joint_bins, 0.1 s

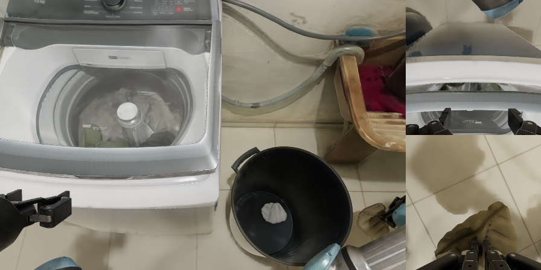R joints 30 -35 120 -170 -93 -124, 333 -646 408, -9 3 -100, -90 43 10, 9. L joints 48 -148 114 -78 -71 -37, 260 358 1076, 48 0 -88, 1 100 1, 78. Camera 158 79 1575, 41 0 -91, 2 -100 0

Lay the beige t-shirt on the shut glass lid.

135 108 132 144 127 134 0 128 128 128 128 128 128 229
